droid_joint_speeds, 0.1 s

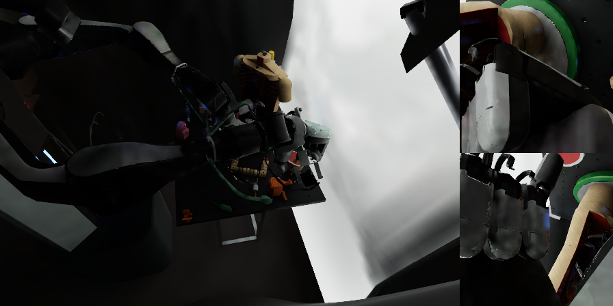R joints -4 -79 107 -143 24 67, 606 -208 120, -30 45 -84, -90 -43 9, 53, tips 49 118 76, 54 42 81, 28 80 14, 41 79 -2, 54 79 -14. L joints 8 -116 105 -154 -83 -12, 571 -5 138, 64 76 -4, -3 -2 -100, 34, tips 39 -104 74, 39 -43 77, 23 -73 15, 37 -72 0, 52 -72 -12. Camera 352 -564 630, 14 64 -76, 97 -23 -2

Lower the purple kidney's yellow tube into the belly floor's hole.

[0.00, 0.00, 0.00, 0.00, 0.00, 0.00, 0.40, 0.000, 0.000, 0.000, 0.000, 0.000, 0.000, 0.000, 0.000, 0.000, 0.000, 0.000, 0.000, 0.000, 0.000, 0.000, 0.02, 0.00, 0.04, 0.00, 0.03, 0.03, 0.82, 0.000, 0.000, 0.000, 0.000, 0.000, 0.000, 0.000, 0.000, 0.000, 0.000, 0.000, 0.000, 0.000, 0.000, 0.000]
